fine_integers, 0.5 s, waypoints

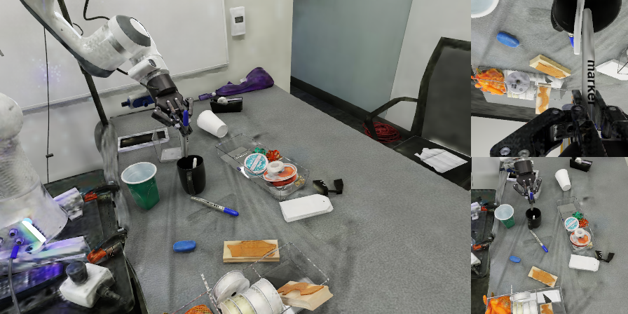R 431 -13 218, 16 -69 -70, 96 26 -4, 13. Camera 246 -734 615, 34 75 -56, 89 -46 -7
43140,-1265,21799,14784,19657,-6622,1345

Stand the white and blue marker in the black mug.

42931,-668,17800,14727,19413,-6521,11
